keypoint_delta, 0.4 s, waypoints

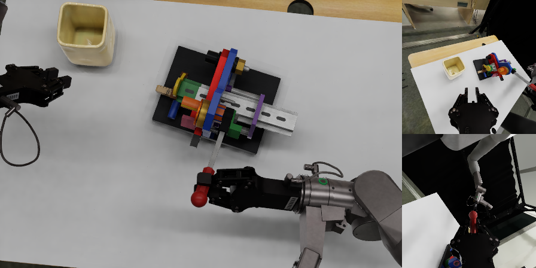R 4 896 111, -98 -14 11, 17 -89 43, 21. L -219 915 277, 59 70 40, 77 -34 -54, 22. Camera 1087, 0 98 20, 100 0 0

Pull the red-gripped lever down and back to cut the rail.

R501506497500503498496509491 L500500500503498498497501502
